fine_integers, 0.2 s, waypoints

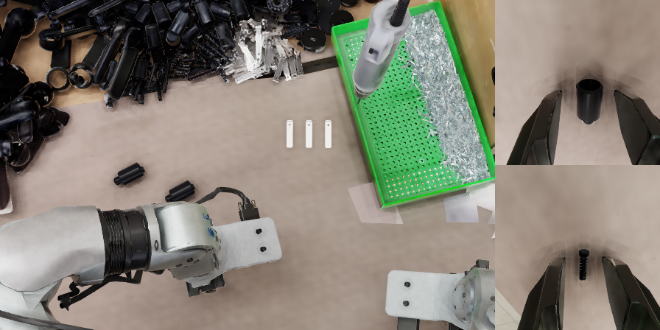R 172 -188 13, -1 0 -100, 100 -9 -1, 27. L 204 111 14, -2 1 -100, -96 -29 2, 41. Camera 142 8 852, 22 7 -97, 6 -100 -6
17179,-18767,1290,-23165,-21126,144,2696,20362,11087,1380,25144,-18690,-365,4136

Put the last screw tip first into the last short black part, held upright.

17193,-18780,1295,-23171,-21126,146,2621,20523,11024,1457,25183,-18714,-326,4224
